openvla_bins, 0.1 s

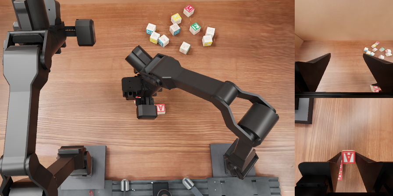R -32 -2 864, -37 32 87, -8 -94 32, 30. L -221 -193 676, 1 -52 85, 100 -1 -1, 86. Camera 894, -1 -31 -95

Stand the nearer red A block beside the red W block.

130 134 127 128 128 130 77 128 128 128 128 128 128 255
